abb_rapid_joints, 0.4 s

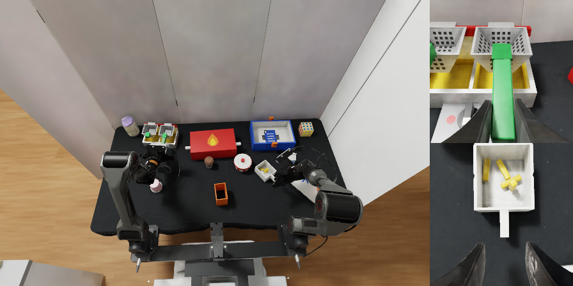R joints -9 77 -26 30 30 -69, 236 -286 86, 31 22 -93, 58 -82 0, 32. L joints -4 115 -29 5 -58 -2, 416 267 87, 90 -12 -41, -12 -99 2, 18. Camera -199 -4 1042, 55 1 -83, -3 -100 -3
T_ROB_R: MoveAbsJ [-9.1,76.7,-26.5,30.2,30.0,-68.7], vmax, fine, tool0;
T_ROB_R: g_MoveTo 31.6;
T_ROB_L: MoveAbsJ [-3.8,114.8,-28.9,4.6,-57.9,-1.6], vmax, fine, tool0;
T_ROB_L: g_MoveTo 17.9;

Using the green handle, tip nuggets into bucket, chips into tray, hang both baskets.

T_ROB_R: g_MoveTo 31.3;
T_ROB_L: MoveAbsJ [-3.9,115.0,-28.8,4.8,-58.2,-1.1], vmax, fine, tool0;
T_ROB_L: g_MoveTo 44.5;
